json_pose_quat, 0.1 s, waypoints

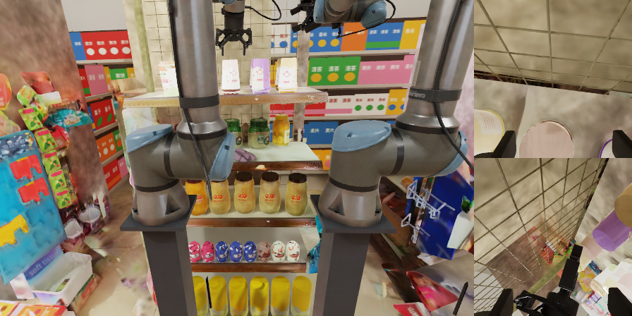R 537 -160 261, 35 88 -32, -65 -1 -76, 87. L 567 77 148, 47 9 -88, 17 -99 0, 88. Camera -565 2 112, 93 6 -36, 5 -100 -3
{"right": {"position": [0.537, -0.160, 0.261], "rotation": [0.578, -0.708, 0.399, 0.077], "gripper": 0.087}, "left": {"position": [0.567, 0.077, 0.148], "rotation": [0.023, -0.965, -0.083, -0.248], "gripper": 0.088}}

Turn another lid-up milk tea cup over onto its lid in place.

{"right": {"rotation": [0.580, -0.704, 0.403, 0.077], "gripper": 0.088}, "left": {"position": [0.568, 0.199, 0.147], "rotation": [0.027, -0.966, -0.097, -0.240]}}
